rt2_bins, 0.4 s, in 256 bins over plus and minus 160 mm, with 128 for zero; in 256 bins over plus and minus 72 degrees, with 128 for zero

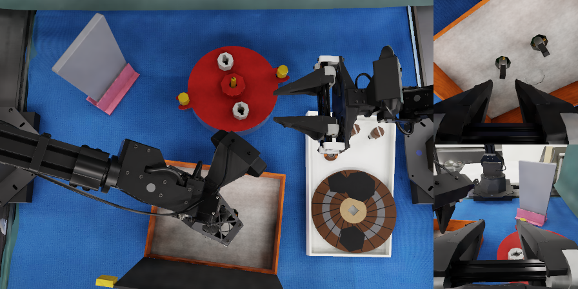R 51 -97 204, -1 100 1, 100 1 1, 37. L -106 34 96, -1 0 -100, -63 -78 0, 26. Camera -141 -7 792, 21 2 -98, 1 -100 -2

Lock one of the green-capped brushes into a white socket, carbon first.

0 128 128 128 128 128 128 113 128 128 128 128 128 128 159
